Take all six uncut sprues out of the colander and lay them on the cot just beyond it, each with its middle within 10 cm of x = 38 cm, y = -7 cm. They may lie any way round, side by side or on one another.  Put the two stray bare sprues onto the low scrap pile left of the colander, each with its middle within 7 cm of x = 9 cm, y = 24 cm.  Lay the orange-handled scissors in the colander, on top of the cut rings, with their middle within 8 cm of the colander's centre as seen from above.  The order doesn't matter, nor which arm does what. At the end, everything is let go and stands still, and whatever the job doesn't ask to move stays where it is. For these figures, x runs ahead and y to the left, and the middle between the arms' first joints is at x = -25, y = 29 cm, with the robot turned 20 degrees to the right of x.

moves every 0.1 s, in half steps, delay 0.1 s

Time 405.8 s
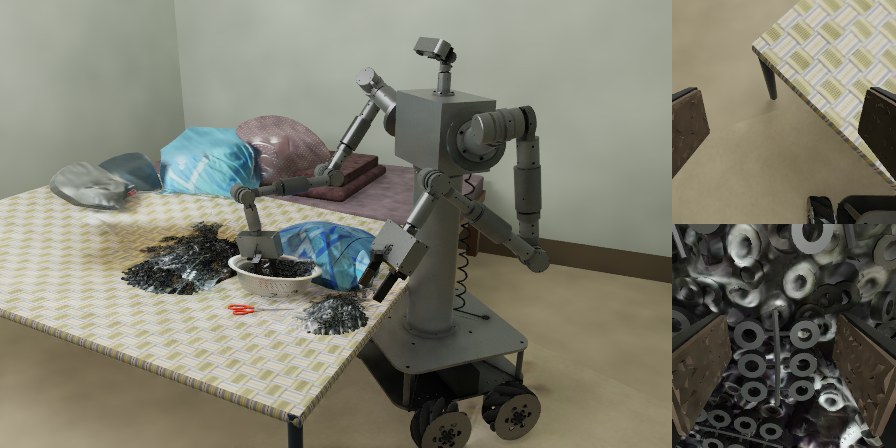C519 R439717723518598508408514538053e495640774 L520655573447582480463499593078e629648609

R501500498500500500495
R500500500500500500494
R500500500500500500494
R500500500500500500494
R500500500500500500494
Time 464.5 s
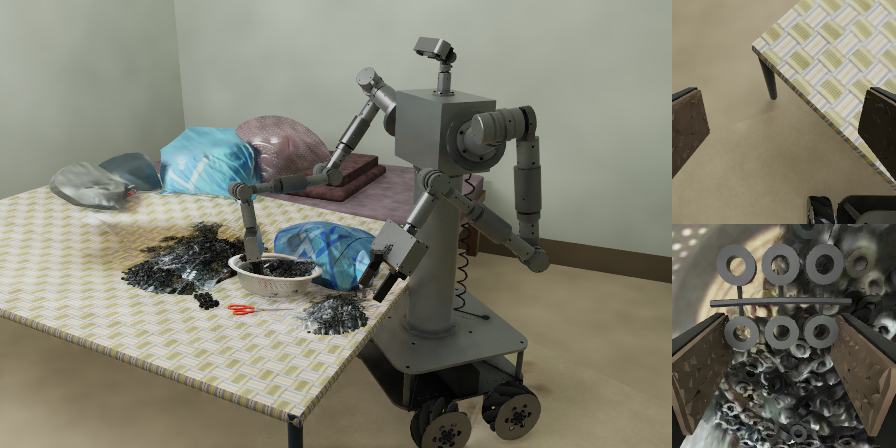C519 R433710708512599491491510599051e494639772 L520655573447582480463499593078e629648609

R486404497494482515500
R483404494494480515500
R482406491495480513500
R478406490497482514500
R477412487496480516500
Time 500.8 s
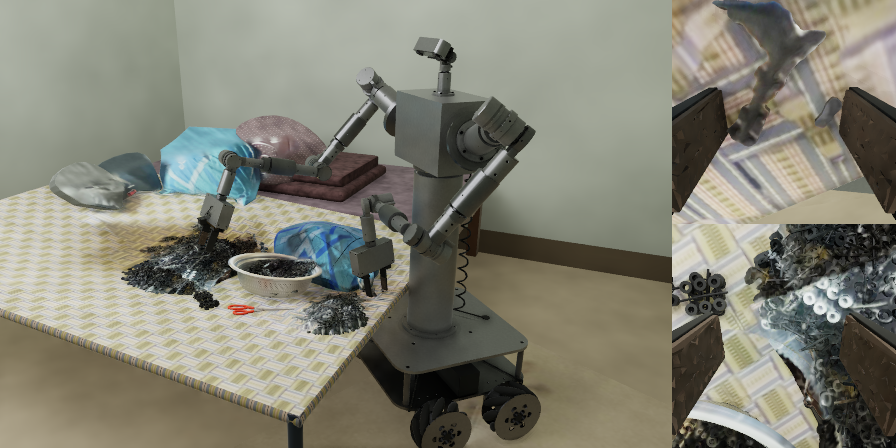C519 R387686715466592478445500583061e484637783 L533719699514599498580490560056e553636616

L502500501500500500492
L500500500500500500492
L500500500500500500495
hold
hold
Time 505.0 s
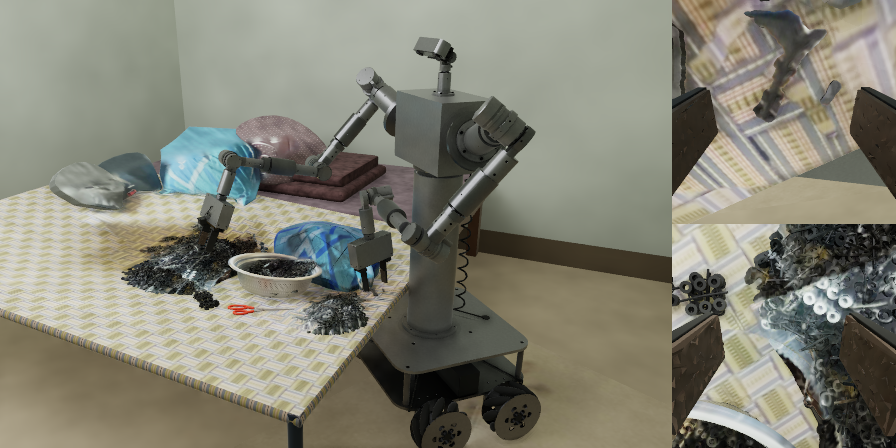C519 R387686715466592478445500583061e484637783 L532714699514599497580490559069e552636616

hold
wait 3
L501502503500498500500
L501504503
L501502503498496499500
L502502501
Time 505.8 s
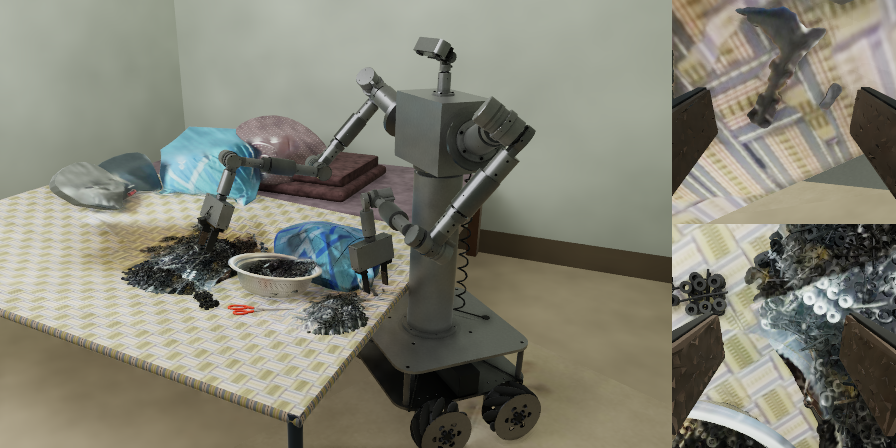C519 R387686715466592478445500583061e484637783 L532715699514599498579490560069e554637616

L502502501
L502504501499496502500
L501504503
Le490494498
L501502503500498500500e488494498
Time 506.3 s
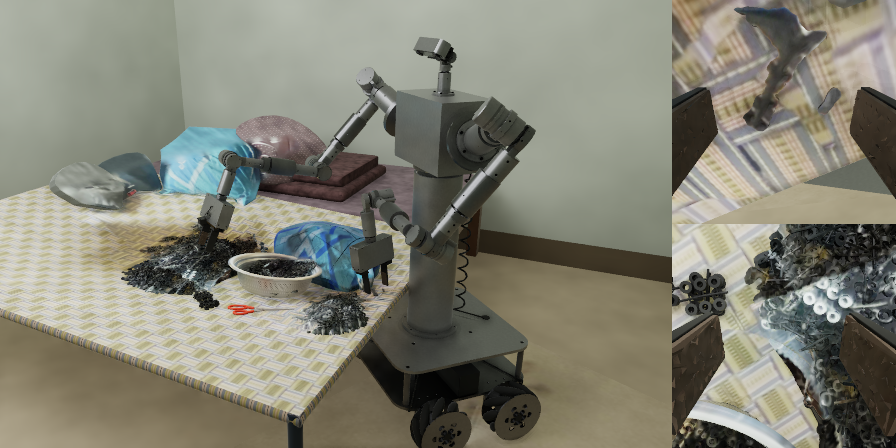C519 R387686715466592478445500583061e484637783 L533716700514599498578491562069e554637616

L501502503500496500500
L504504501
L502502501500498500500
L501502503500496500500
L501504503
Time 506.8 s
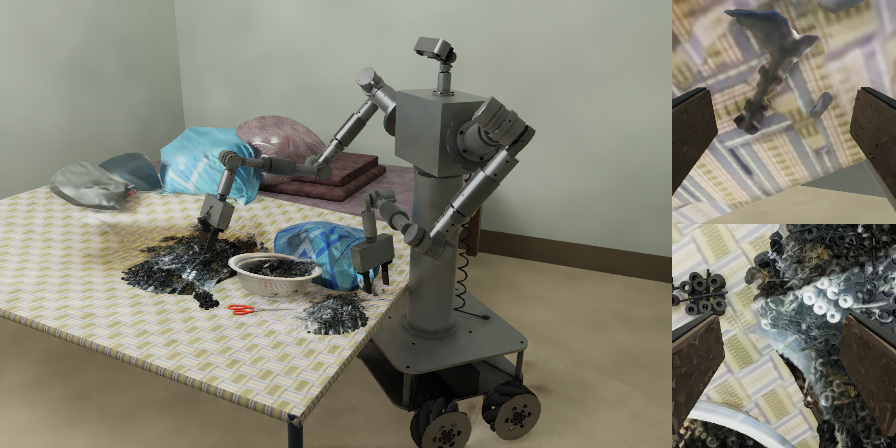C519 R387686715466592478445500583061e484637783 L533716700514599498576491565069e553637617

L502504501498496499500
L502502501
L501502503e490494498
L502504501e489492496
L500504500
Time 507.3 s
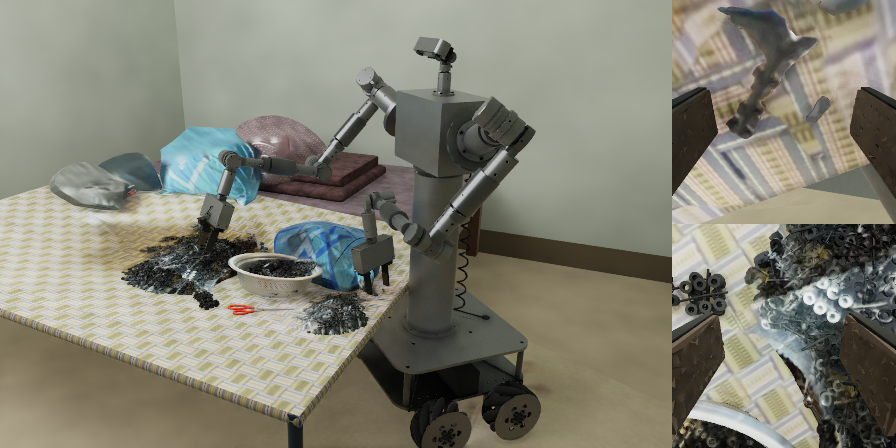C519 R387686715466592478445500583061e484637783 L534717701514599498575491566069e553637617

hold
L500502500
L500504500
L500504500
hold
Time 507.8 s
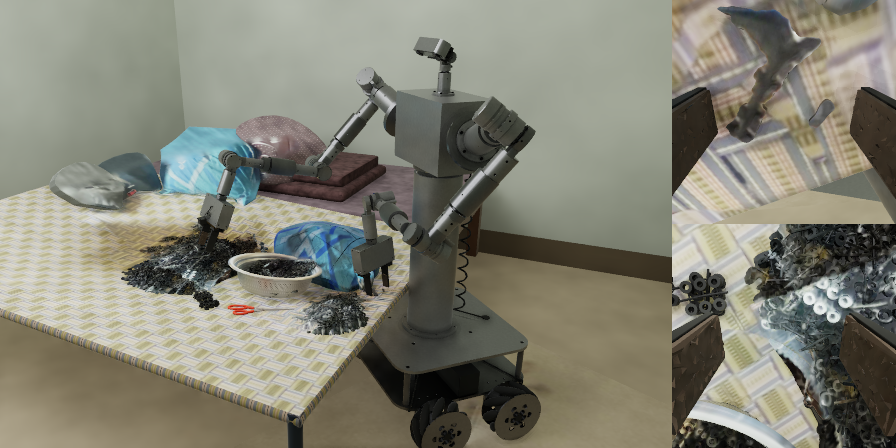C519 R387686715466592478445500583061e484637783 L533718701514599498574491566069e553636617

L502504501
L502504501
L501504498e491494495
Le489494494
L498502499
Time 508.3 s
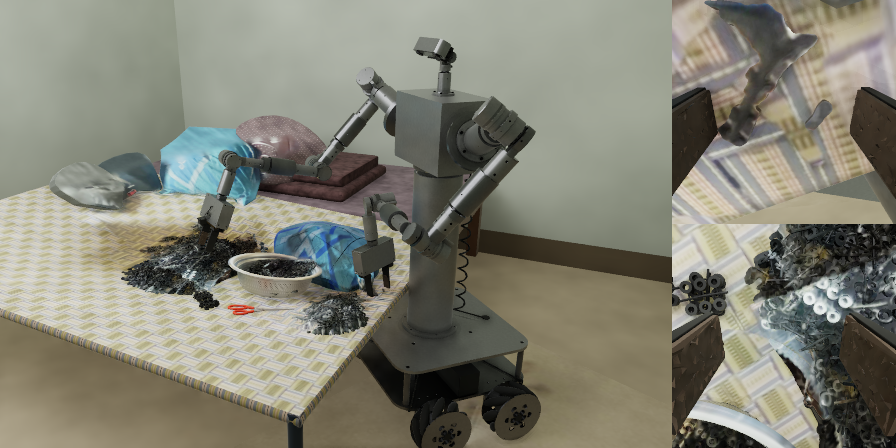C519 R387686715466592478445500583061e484637783 L534719701514599498575491566069e552636617

L500504500
L500504500
L500500500
L500500500
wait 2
L500500500500500500495
L500500500500500500495
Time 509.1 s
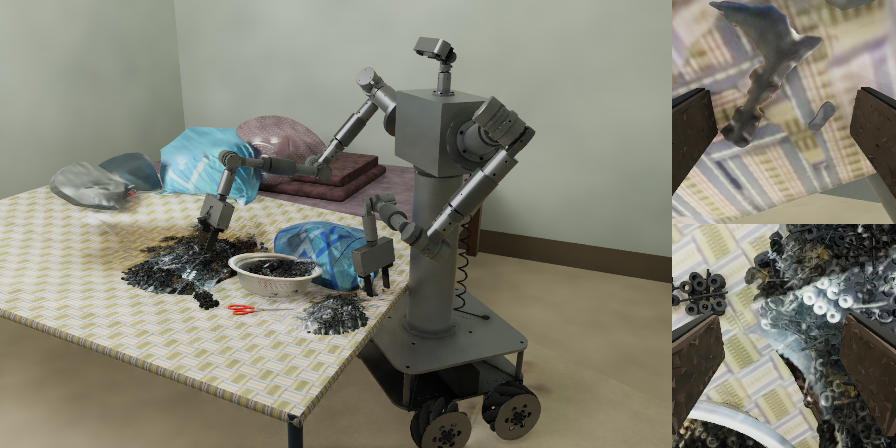C519 R387686715466592478445500583061e484637783 L534719701514599498574491566067e552636617

L500500500500500500492
L500500500500500500492
L500500500500500500492
L500500500500500500492
L500500500500500500492
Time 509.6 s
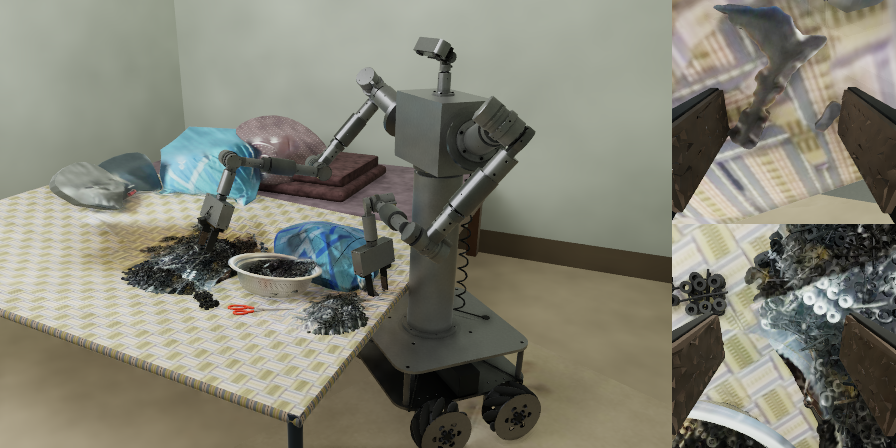C519 R387686715466592478445500583061e484637783 L534720701514599498574491566056e552636617

L500500500500500500495
L500500500500500500495
L500506500500500500506
L502506501
L499500502
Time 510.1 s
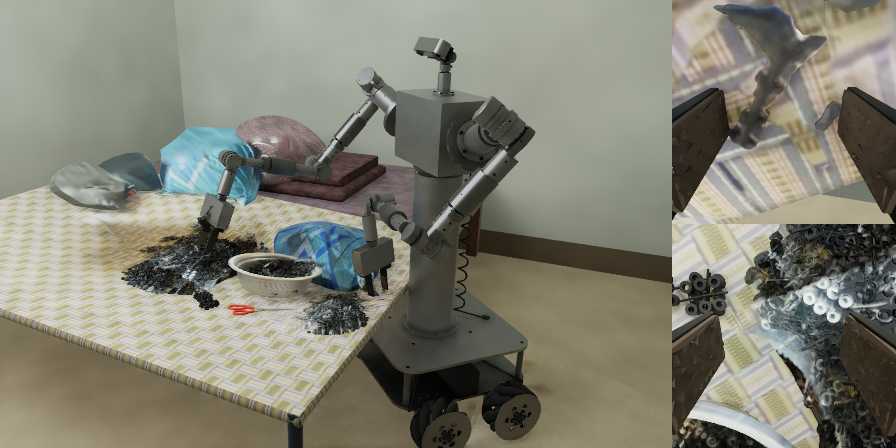C519 R387686715466592478445500583061e484637783 L534720701514599497574491566056e551635616

L499498502
hold
hold
L500500500
L500498500
L500500500
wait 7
L498476495
L493452489
L482436469500494500500
L473428453501488498500
L470436450501486498500
L471444453500484500500
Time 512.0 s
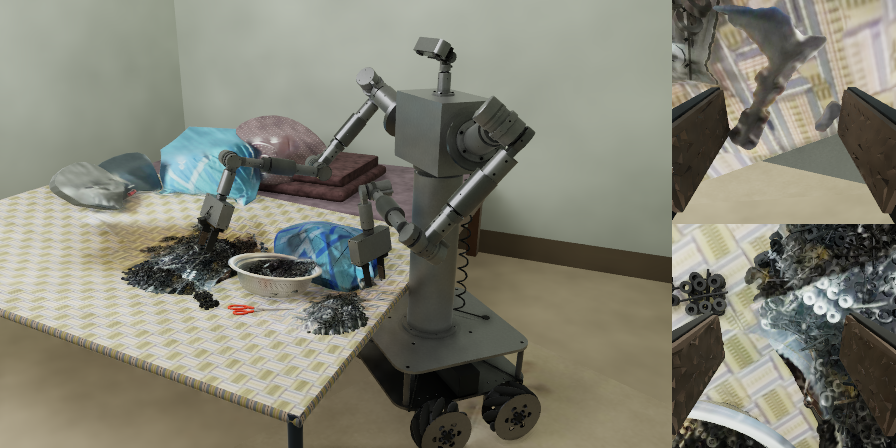C519 R387686715466592478445500583061e484637783 L530705694515599499571490570056e549634610

L484470475500492500500
L496494494
hold
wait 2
L476506472502494501500e513508482
L426524401502482501500e543520444
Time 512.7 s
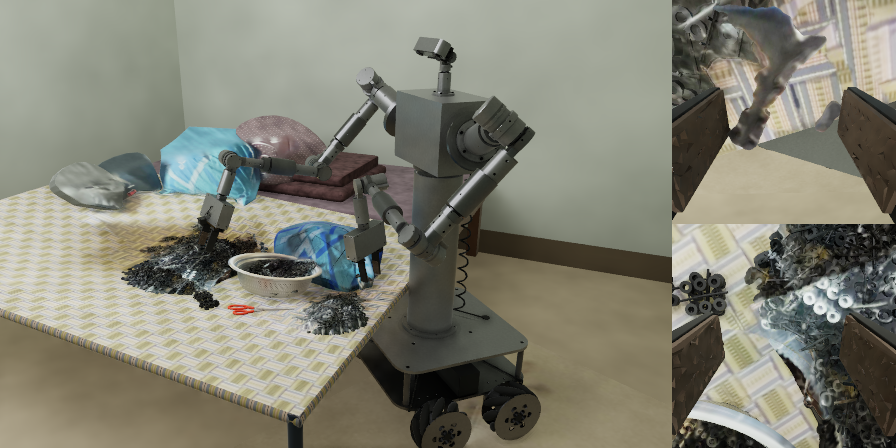C519 R387686715466592478445500583061e484637783 L526700688515599500566490574056e550633603

L404540335497472501500e564526422
L435536351496476500500e558520437
L479518432498490499500e528510472
L498504489
hold
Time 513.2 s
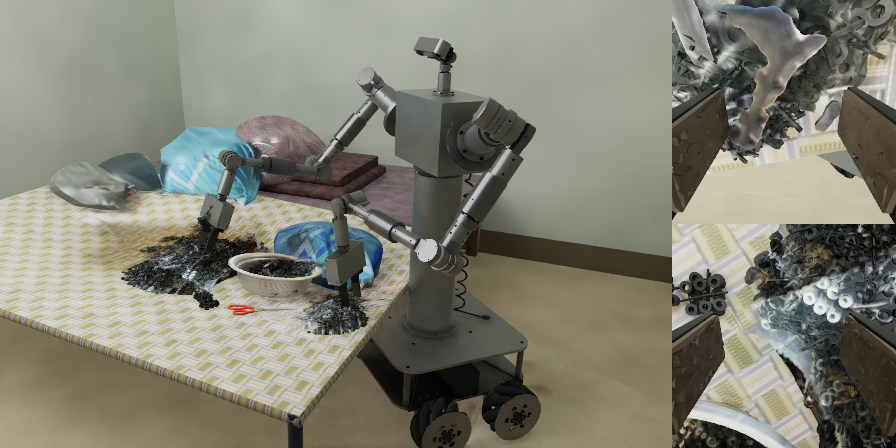C519 R387686715466592478445500583061e484637783 L511707660514599501554492584056e560637591

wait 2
L500502500
L500504500
L500504500
hold
L500504500
L500504500
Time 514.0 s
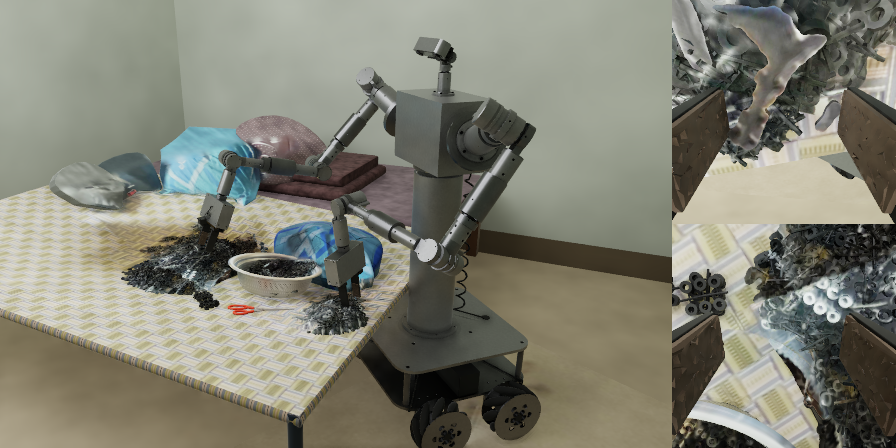C519 R387686715466592478445500583061e484637783 L511707660514599501555491583056e560637591

L500504500
hold
L501504498
L503504499
L500504500
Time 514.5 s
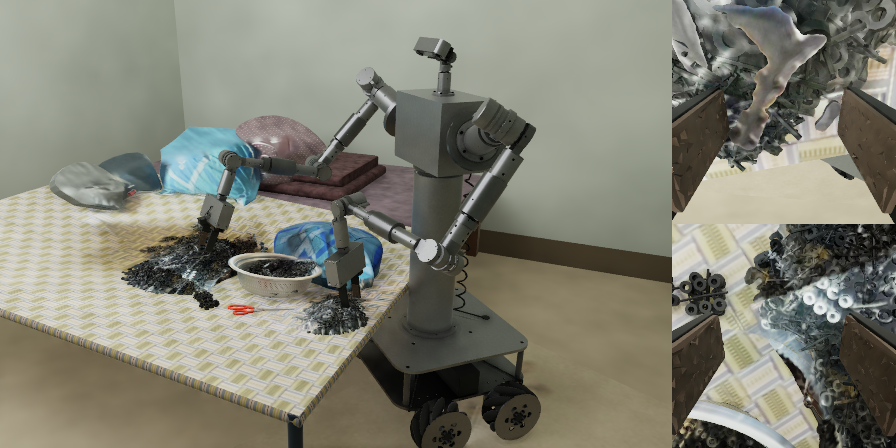C519 R387686715466592478445500583061e484637783 L511708661514599501555491583056e560637592

hold
L500504500
L500504500
L500504500
hold
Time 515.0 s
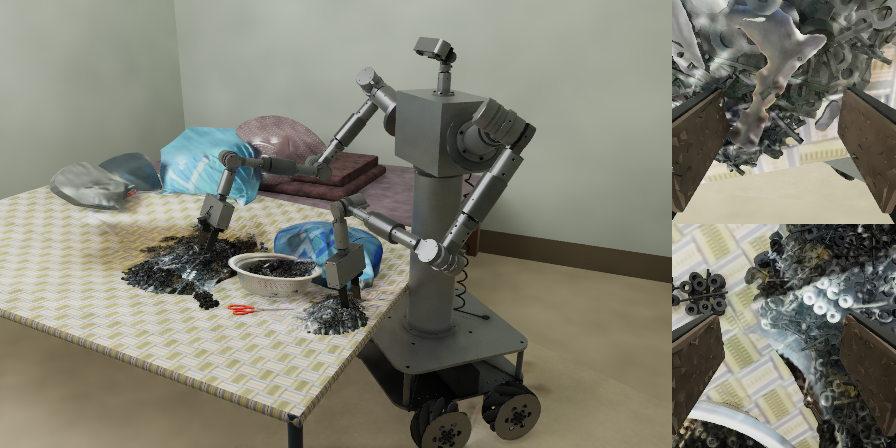C519 R387686715466592478445500583061e484637783 L511709660514599501555491583056e560638592

L500504500
L500500500
L500500500
hold
hold
L500500500500500500514
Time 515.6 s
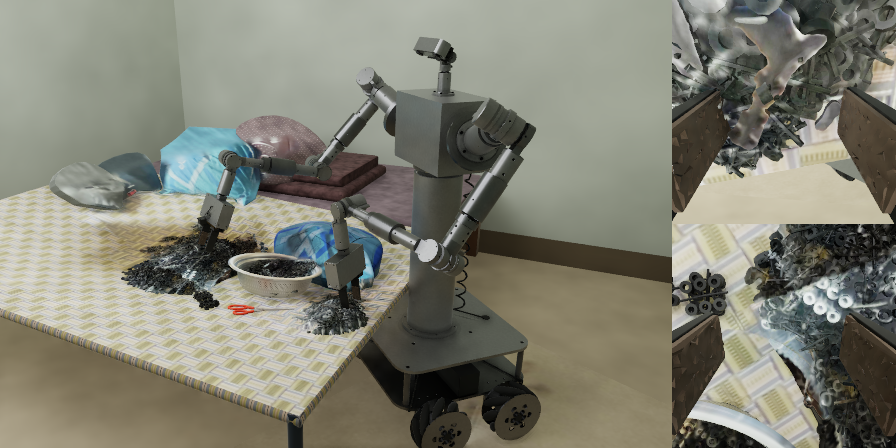C519 R387686715466592478445500583061e484637783 L511709661514599501555491583056e560638592

L500500500500500500514
hold
hold
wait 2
L493476497
L485454494
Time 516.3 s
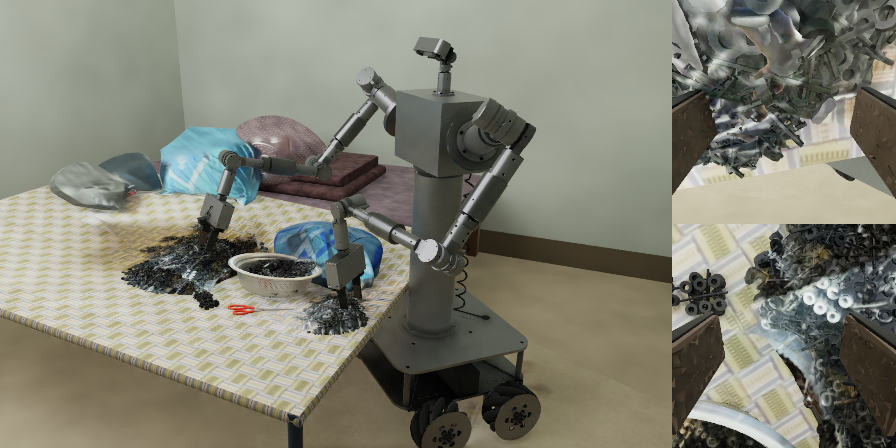C519 R387686715466592478445500583061e484637783 L511709660514599501555491583069e560637591

L456442486507498515495
L435436475514498531495
L425438467514498535492
L419444465515496534492
L427452468515496534494
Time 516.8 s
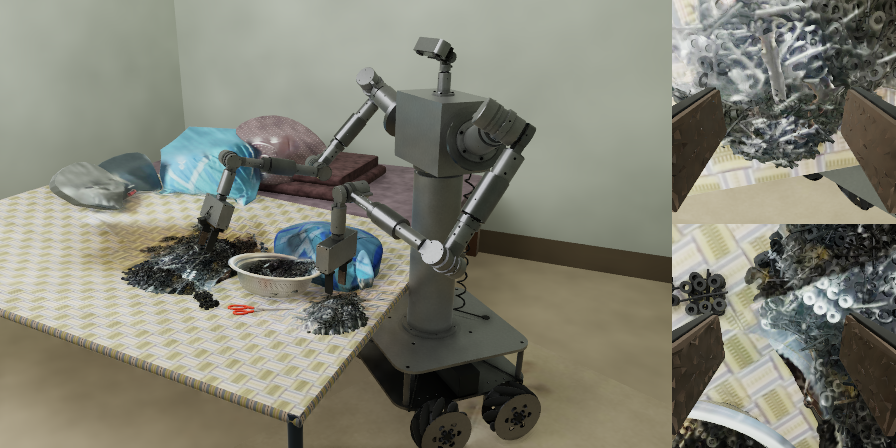C519 R387686715466592478445500583061e484637783 L496693656493599511555495583058e562635582

L438458472514496535500
L470478484507498520500
L498498495
hold
hold
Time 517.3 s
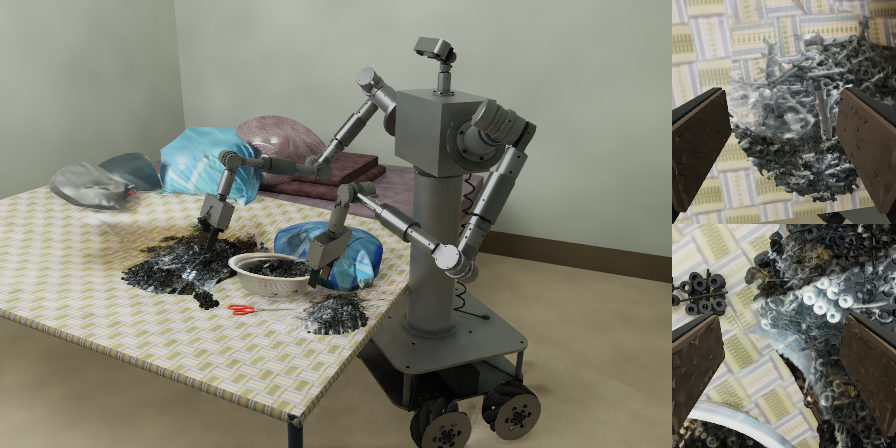C519 R387686715466592478445500583061e484637783 L485686650474595518554499584054e568634574

hold
L494504504e497500501
L478514513503498503500e492500505
L458526525506498507500e486498510
L443538532507498509500e480498514
L428544537508496514500e476496519
L420548540509496516500e473496522
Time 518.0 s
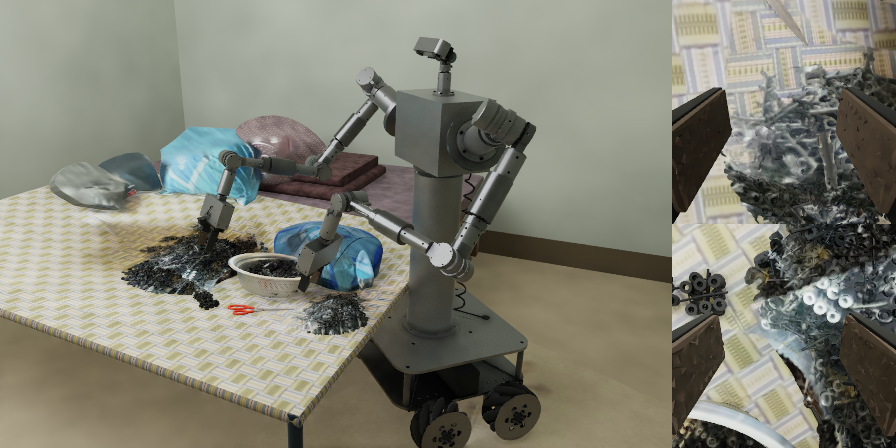C519 R387686715466592478445500583061e484637783 L475693656468592522553498585054e564634577

L414552540511498517500e469494525
L411550537510500519500e469494527
L413546531507500520500e468492528
L419540527507502520500e470492527
L428532522506504519500e474492524
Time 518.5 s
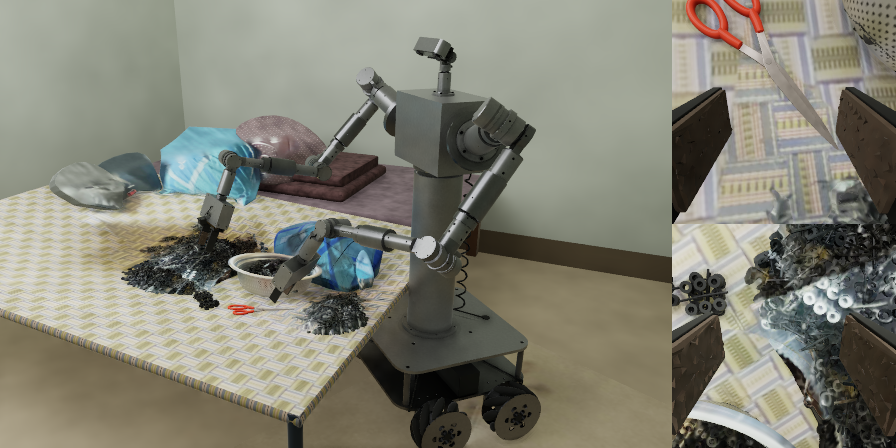C519 R387686715466592478445500583061e484637783 L452706666452583529552500586054e556632583

L439524515504502519500e476492523
L450516513505502515500e480494518
L464512510503504510500e486494514
L479504505502502507500e490496509
L493500502e497498501
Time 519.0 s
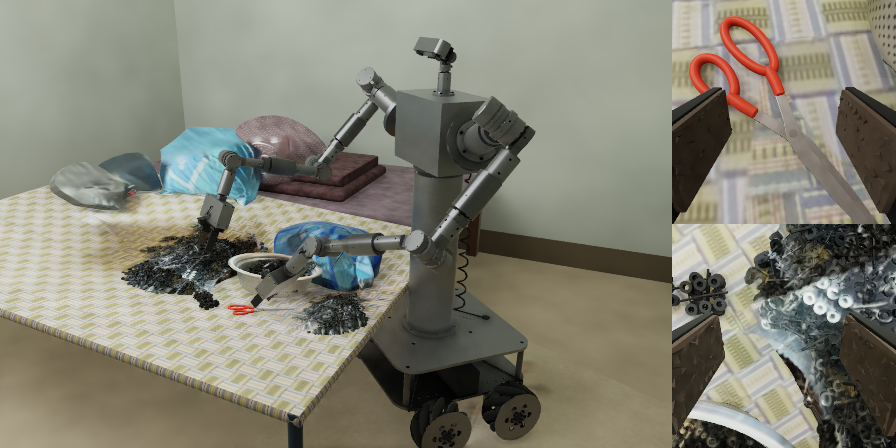C519 R387686715466592478445500583061e484637783 L438712669442574534554504584054e551631588

hold
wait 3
L500502500
L498504499
L498504499498502499500
L500504500
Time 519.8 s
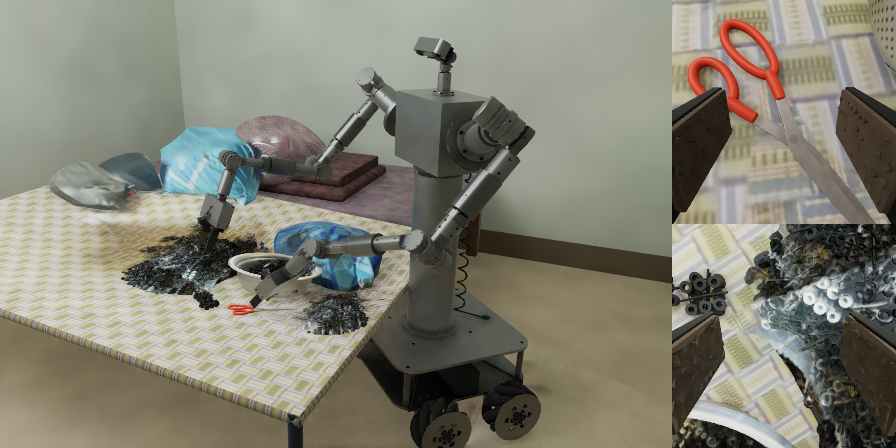C519 R387686715466592478445500583061e484637783 L438712669442574534554504584054e551631589

L500504500
L501504498
L501504498
L500504500
L500504500500502500500
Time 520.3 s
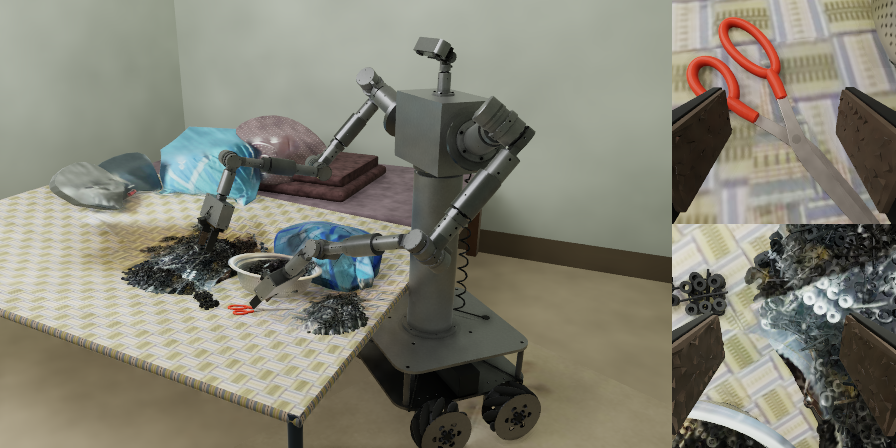C519 R387686715466592478445500583061e484637783 L437713669442574534554505584054e550630589

L498504499
L499504497
L501504498
L500504500
L500504500
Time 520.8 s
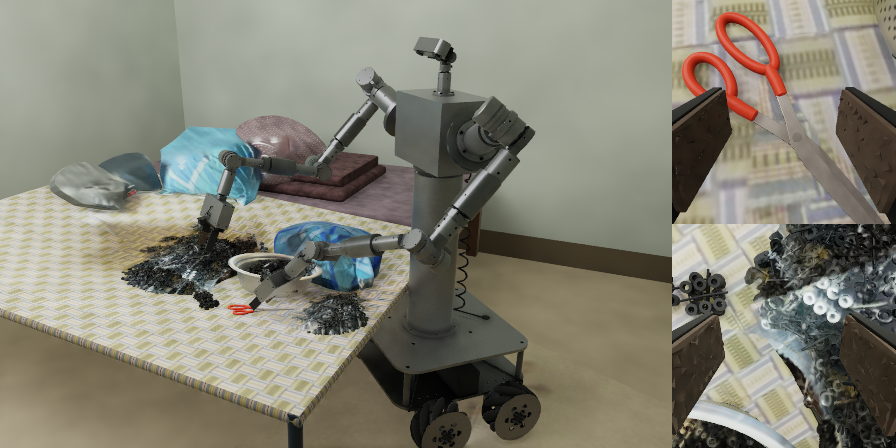C519 R387686715466592478445500583061e484637783 L437714669442574534555504583054e550630589

L500504500
L500506500
L500506500
L500504500
L500504500
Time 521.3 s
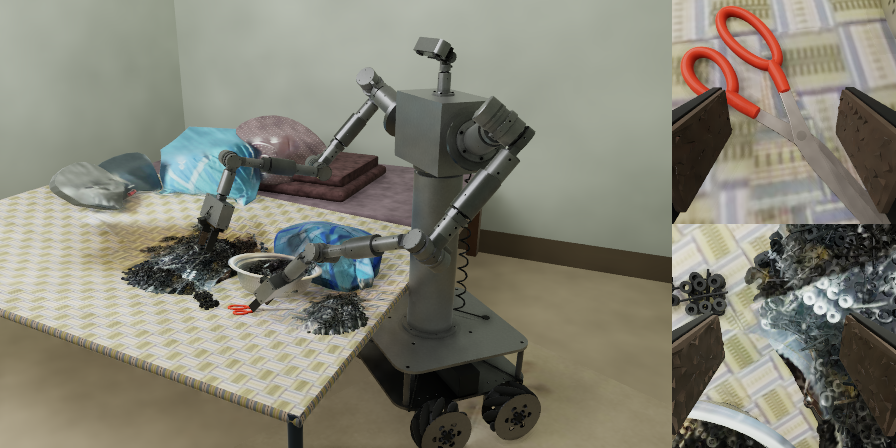C519 R387686715466592478445500583061e484637783 L437715669442574534555505583054e550630590

L499504502
L499504502
L500504500
L500504500
L502506501
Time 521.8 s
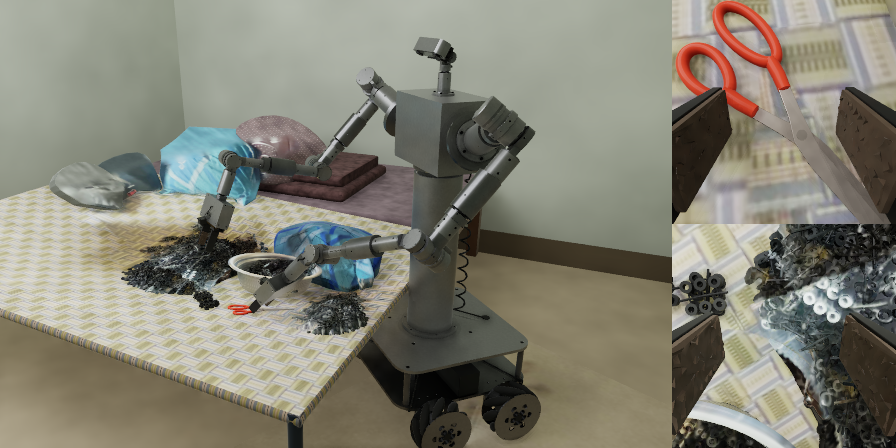C519 R387686715466592478445500583061e484637783 L437717669442574534555505583054e550630590

L502504501
L500504500
L498506499
L500506500
L502504501
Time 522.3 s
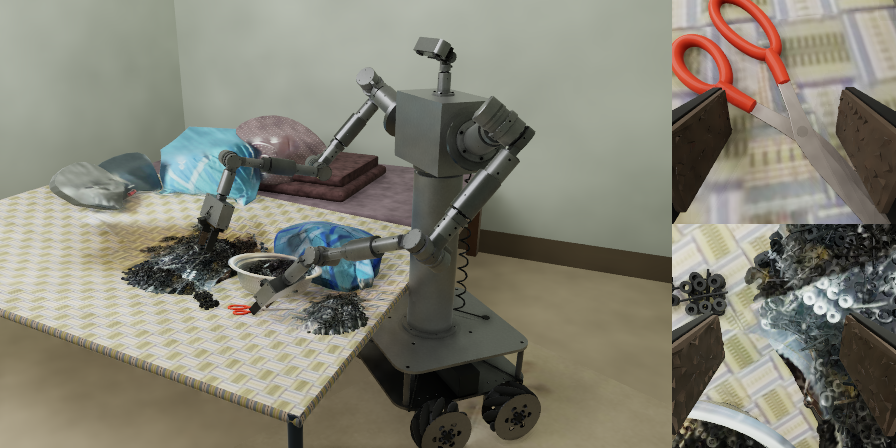C519 R387686715466592478445500583061e484637783 L437718669442574534555505583054e550631591

L500504500
L500504500
L500506500
L500500500
L500500500500500500500
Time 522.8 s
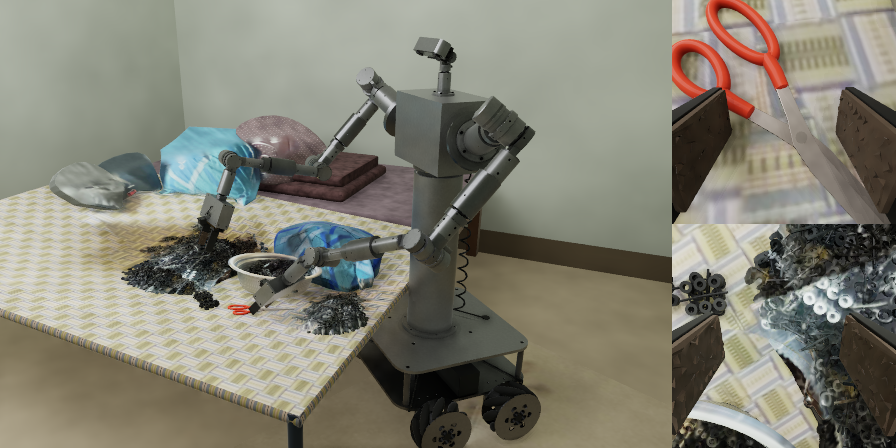C519 R387686715466592478445500583061e484637783 L437718669442574535556505583054e550631591

L502494511
hold
hold
L500500496499496497500
L498502495500490496500
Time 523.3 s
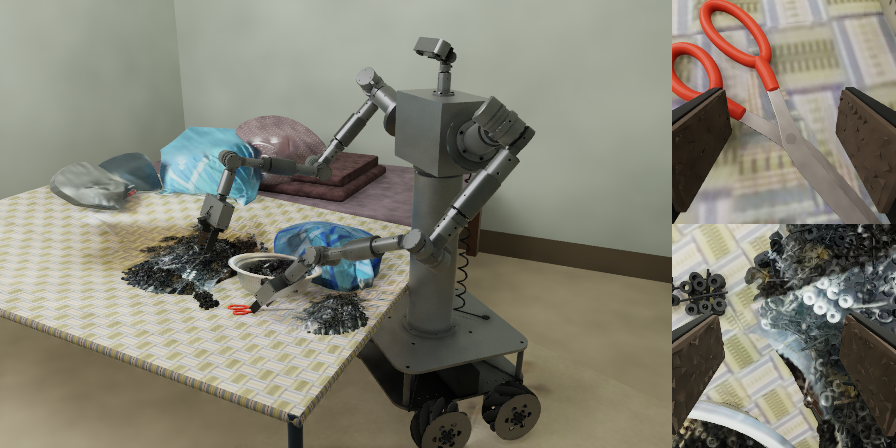C519 R387686715466592478445500583061e484637783 L437718670442574535555504583054e550631592

L496504494499488497494
L498504495499488497494
L499504491498484495495
L499502491498484495500
L499502491500482496500
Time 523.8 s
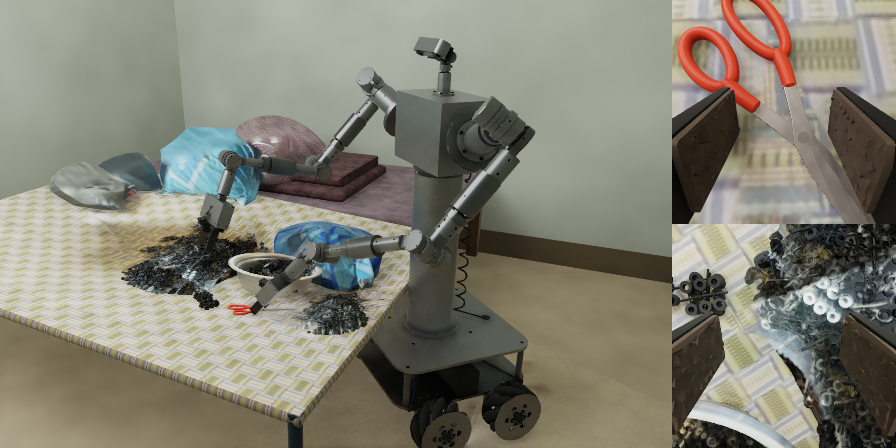C519 R387686715466592478445500583061e484637783 L437718668441576526545504589045e551633595

L500502489500480496500
L501502487498482495494
L499502487498482493494
L498502493500488496500
L498500493501490498500
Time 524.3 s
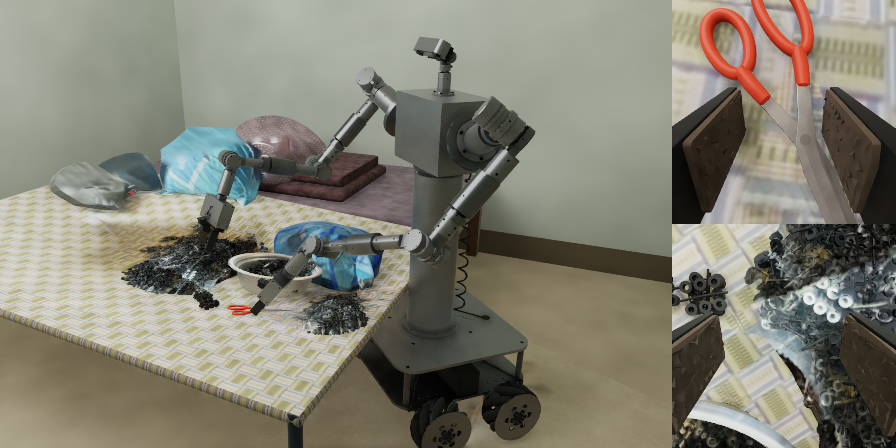C519 R387686715466592478445500583061e484637783 L436718666441579516529503596039e551634601

L500502489500486496500
L500502489500486496500
L500500494499492497500
L500502494499492497494
L499502491501490498494
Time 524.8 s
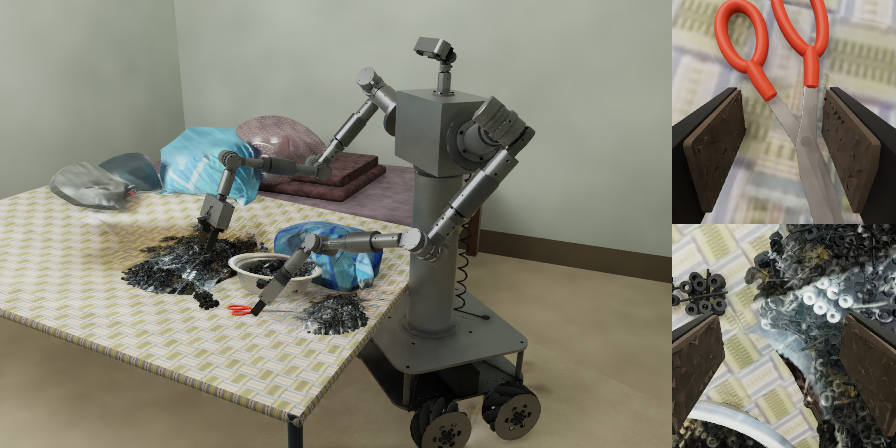C519 R387686715466592478445500583061e484637783 L436718665442581511521502598037e551635603

L498502493501490498500
L498502493499492497500
L500502494499494497500
L500502494499492497500
L501502492499492497500
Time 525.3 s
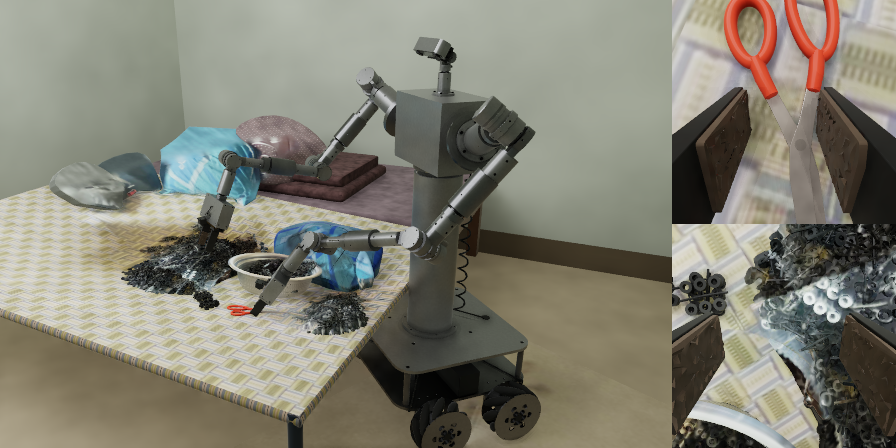C519 R387686715466592478445500583061e484637783 L435718664442582507513501599033e550634605

L500502494501494498500
L498502493501492498500
L499502491499492497500
L501500492499494497500
L501500492499494497500
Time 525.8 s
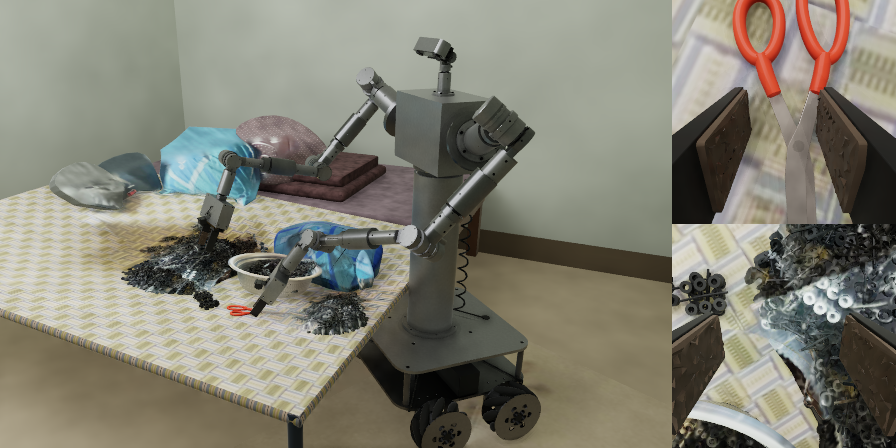C519 R387686715466592478445500583061e484637783 L435718662444583503506501600033e549634607

L499502491499492497500
L501502492501494498500
L501500496
L502502494
hold
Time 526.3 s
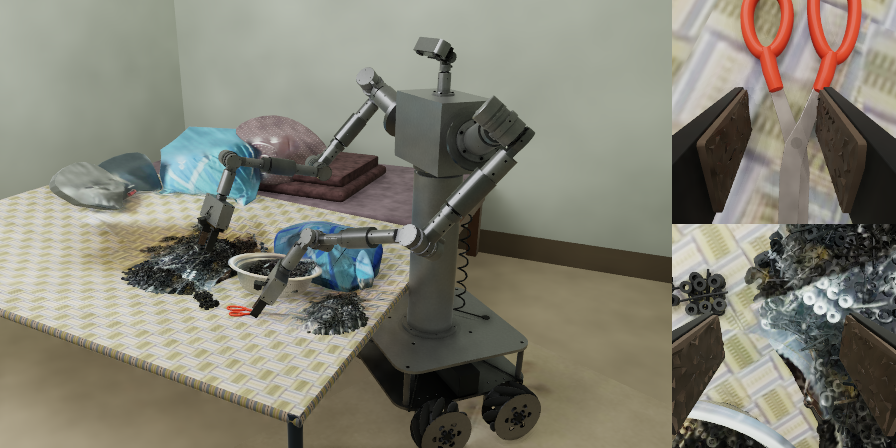C519 R387686715466592478445500583061e484637783 L435718661445583501503501600033e549634608

hold
L500500500
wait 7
L502500501
L506500502
L506500500
L504500500
L502502501
L503502503
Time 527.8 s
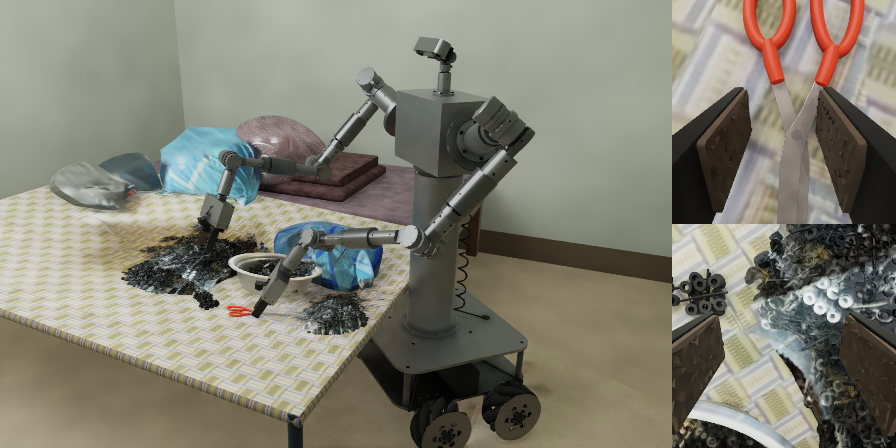C519 R387686715466592478445500583061e484637783 L436718661445583500502501600033e550634607

L505500504500500500493
L506500502502500501493
L506502502502500501495
L506502500
L504500501
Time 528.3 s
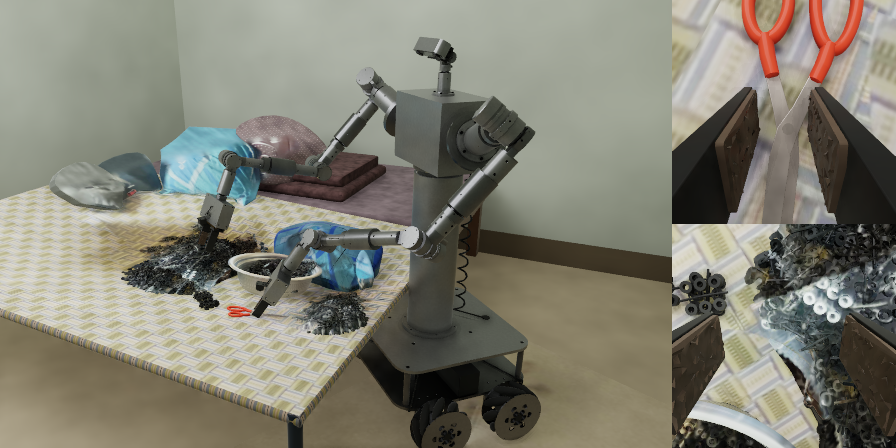C519 R387686715466592478445500583061e484637783 L437718660444583500502501600024e551635607

L504502501
L504500501
L502500501500500500493
L502502501500500500493
L501502503500500500489
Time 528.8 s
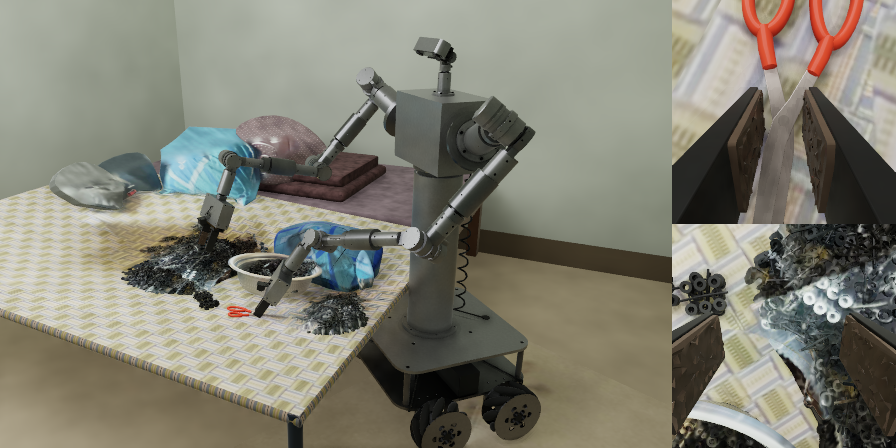C519 R387686715466592478445500583061e484637783 L437718660444583500502502600018e551635606

L501500503500500500493
L501500503503500499490
L499502502503500499493
L499500502500500500493
L502498501
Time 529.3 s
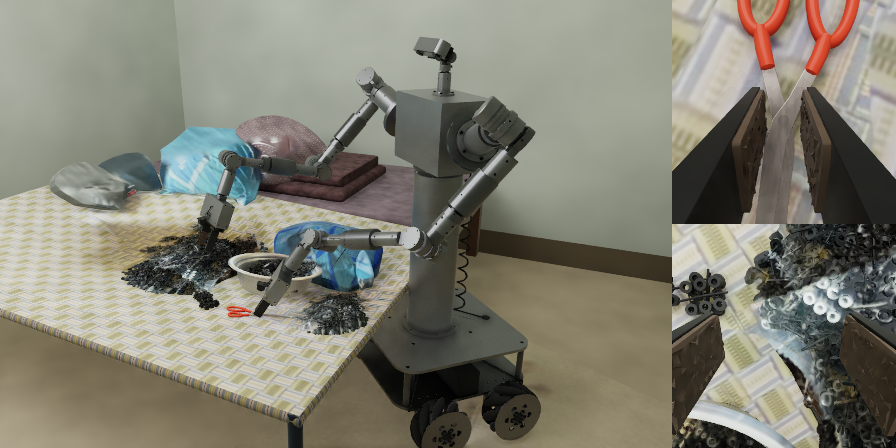C519 R387686715466592478445500583061e484637783 L437718660445583500502501600016e551635606

L500500500
L500500500
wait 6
L501470503
L500440504
L501416515500510500490
L501402526501520498490
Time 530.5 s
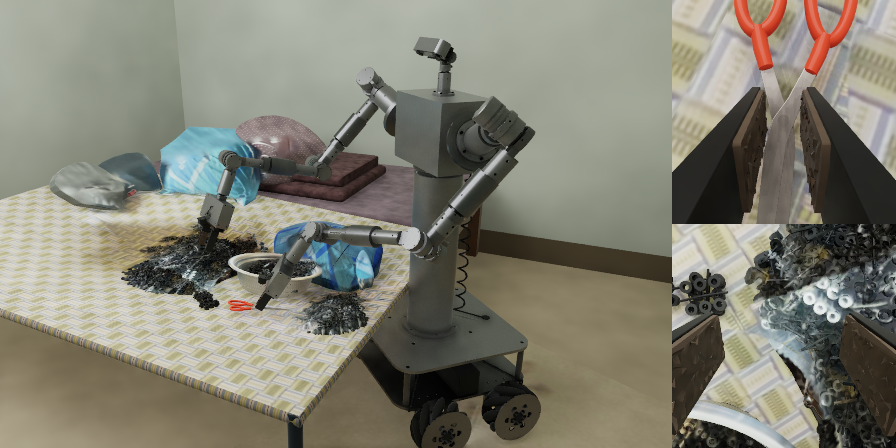C519 R387686715466592478445500583061e484637783 L439710662446584501504501600016e550634604

L500402539501522498490
L502406552501522498490
L504416568501522498490
L506422579500522500490
L506430586502522501490
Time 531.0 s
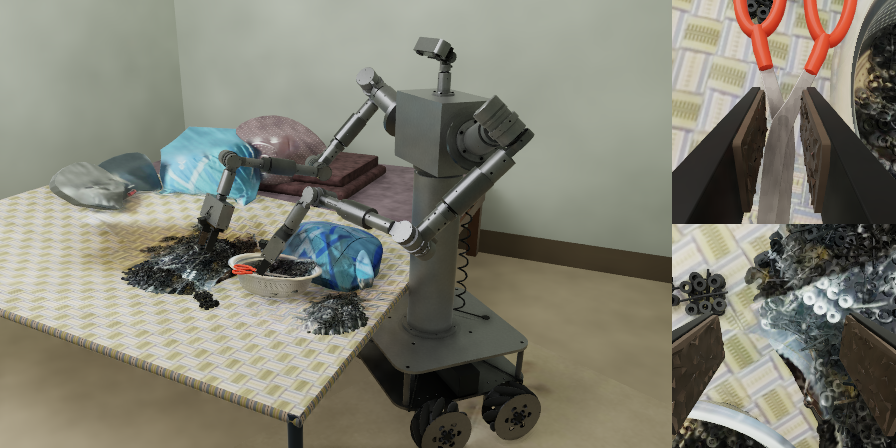C519 R387686715466592478445500583061e484637783 L440686675449585512524501597016e543628601

L506438590502524501490
L507448582502524501490
L506454573502522501490
L502474539500512500490
L498490510
